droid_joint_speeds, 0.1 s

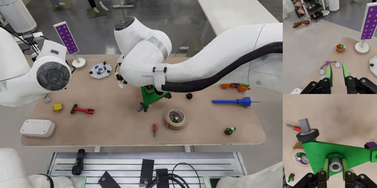R joints 28 10 21 -104 -15 104 -56, 414 -24 146, 2 -23 -97, 94 35 -6, 30. L joints -52 -48 20 -154 77 102 -101, 433 403 283, 63 58 -52, 66 -75 -3, 26. Camera -10 -1 721, 56 2 -83, 0 -100 -2

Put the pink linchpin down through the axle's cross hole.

[0.06, 0.03, 0.16, -0.07, -0.01, 0.39, -0.64, 1.00, 0.00, 0.00, 0.00, 0.00, 0.00, 0.00, 0.00, 0.70]
